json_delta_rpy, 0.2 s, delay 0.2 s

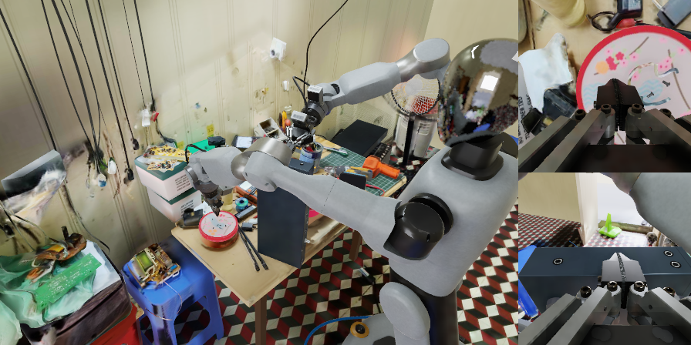R 423 160 426, -27 92 -27, 96 29 2, 1. L 681 240 78, 14 -23 -96, -99 3 -15, 3. Camera -186 832 1023, 59 -55 -59, -68 -73 0

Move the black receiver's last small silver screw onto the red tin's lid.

{"right": {"position": {"x": 0.9, "y": 0.6, "z": 7.0}, "rotation": {"roll": 0.1, "pitch": -0.2, "yaw": 0.1}, "grip": 0.02}, "left": {"position": {"x": 0.3, "y": 0.5, "z": 1.4}, "rotation": {"roll": 0.0, "pitch": 0.0, "yaw": 0.2}, "grip": 0.14}}
